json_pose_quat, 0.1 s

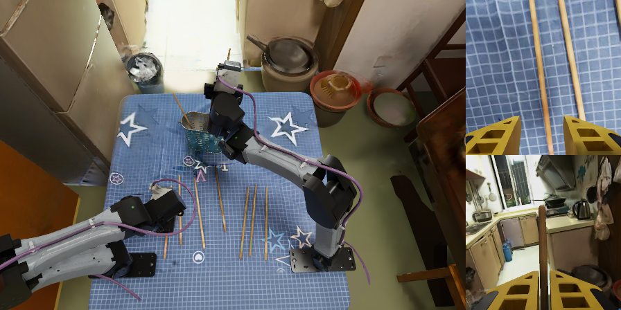R 451 -24 372, 98 -13 15, -11 -98 -15, 4. L 123 183 69, 29 -1 -96, -12 -99 -3, 29. Camera -110 -19 920, 47 -2 -88, -3 -100 1
{"right": {"position": [0.451, -0.024, 0.372], "rotation": [0.005, -0.646, 0.093, -0.758], "gripper": 0.004}, "left": {"position": [0.123, 0.183, 0.069], "rotation": [0.005, -0.987, 0.063, -0.145], "gripper": 0.029}}

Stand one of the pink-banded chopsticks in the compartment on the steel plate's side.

{"right": {"position": [0.451, -0.015, 0.368], "rotation": [0.011, -0.642, 0.089, -0.762], "gripper": 0.000}, "left": {"position": [0.125, 0.186, 0.067], "rotation": [0.006, -0.986, 0.009, -0.166], "gripper": 0.030}}
